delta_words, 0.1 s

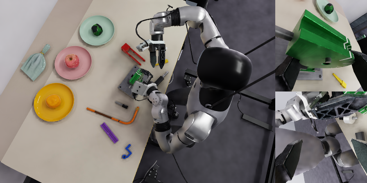R 86 808 368, 2 46 -89, -30 85 43, 80. L 5 862 338, -52 38 77, 45 -64 62, 71. Camera 972, 0 96 30, 100 0 0

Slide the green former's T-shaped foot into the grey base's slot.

R right 0 tipaway 0 open 1 L left 7 up 1 away 4 tipaway 0 close 42
